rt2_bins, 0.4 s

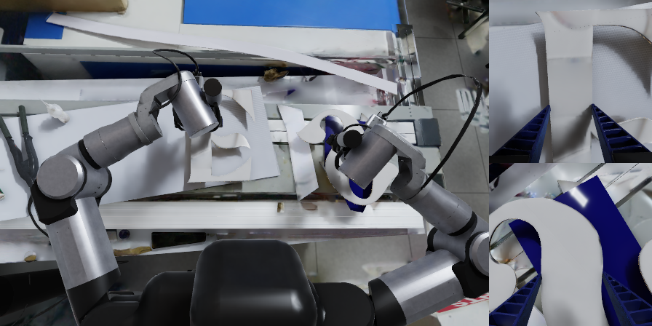R 398 -344 55, 37 -26 -89, -59 -81 -1, 83. L 475 85 49, 27 1 -96, 3 -100 0, 60. Camera 147 5 860, 26 -5 -96, -1 -100 5

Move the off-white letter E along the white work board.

0 127 156 129 129 129 142 108 122 162 128 128 129 134 157
